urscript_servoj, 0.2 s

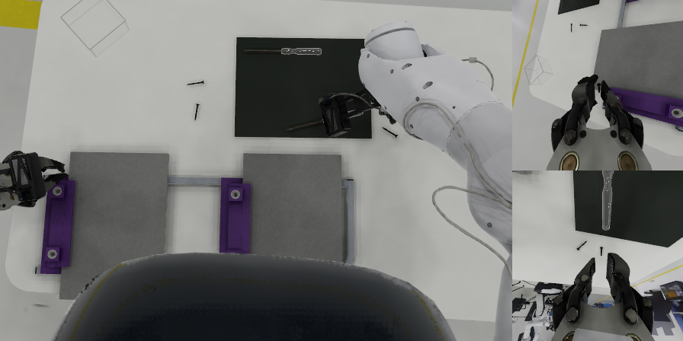R joints -3 -82 -48 -44 -42 -47 24, 511 -209 52, 6 -17 -98, 95 32 1, 19. L joints -3 -27 72 -82 49 6 45, 321 352 100, 42 -66 -62, -91 -27 -33, 5. Camera 183 0 1062, 18 2 -98, 10 -100 0
servoj([-0.0554, -1.4226, -0.8461, -0.7702, -0.7290, -0.8181, 0.4129]) # right
rq_move(214) # right
servoj([-0.0570, -0.4743, 1.2481, -1.4332, 0.8592, 0.1008, 0.7824]) # left
rq_move(244) # left

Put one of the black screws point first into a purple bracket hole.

servoj([0.3374, -0.5254, 1.1334, -1.0525, 0.6281, -0.1248, 1.2873]) # left
rq_move(255) # left
